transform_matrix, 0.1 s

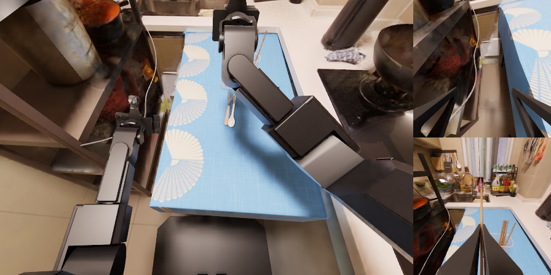R 722 -43 327, 99 -3 -11, -3 -100 0, 4. L 609 272 26, 85 9 -52, 1 -99 -14, 99. Base. Camera 218 26 540, 50 0 -86, 0 -100 0
right matrix: 0.115 -0.033 0.993 0.722 -0.008 -0.999 -0.033 -0.043 0.993 -0.004 -0.115 0.327; gripper: 0.004
left matrix: 0.529 0.013 0.849 0.609 -0.113 -0.990 0.085 0.272 0.841 -0.141 -0.522 0.026; gripper: 0.099
base: 0.000 0.000 0.000

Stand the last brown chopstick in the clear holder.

right matrix: -0.072 -0.003 0.997 0.758 0.013 -1.000 -0.002 -0.046 0.997 0.013 0.072 0.370; gripper: 0.000
left matrix: 0.530 0.014 0.848 0.609 -0.111 -0.990 0.086 0.272 0.841 -0.140 -0.523 0.026
